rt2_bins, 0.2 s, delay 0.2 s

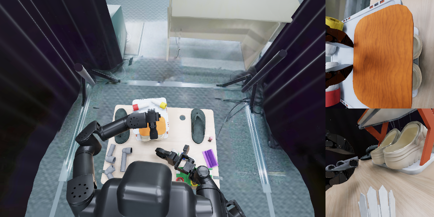R 292 -12 81, 40 85 -34, -38 -19 -91, 29. L 516 35 186, 50 7 -86, -15 99 0, 39. Camera 58 -46 1233, 44 1 -90, 5 -100 1

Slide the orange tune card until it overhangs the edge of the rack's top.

0 128 128 128 128 128 128 174 121 127 128 128 128 128 148
